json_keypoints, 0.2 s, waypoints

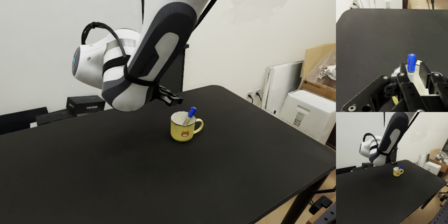R 624 25 169, 4 -85 -52, -100 -3 -3, 26. Camera 128 368 504, 71 -44 -54, -51 -86 2
{"arm": {"points": [619.3, 127.8, 230.8, 647.2, 25.9, 169.3, 601.3, 24.6, 167.8]}}

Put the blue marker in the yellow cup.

{"arm": {"points": [610.5, 125.8, 230.5, 636.7, 23.7, 168.5, 590.4, 22.4, 168.5]}}
